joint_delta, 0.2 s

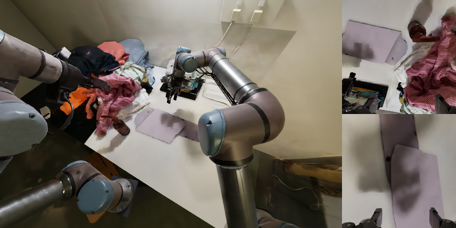R joints 113 -40 47 -75 -68 -46, 572 150 131, -45 22 -86, -78 36 50, 74. L joints 71 -126 112 -103 -82 -15, 379 396 424, 49 -1 -87, 2 100 0, 88. Camera 84 1 757, 51 18 -84, 19 -98 -10

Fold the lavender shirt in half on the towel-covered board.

R498495454547499499513
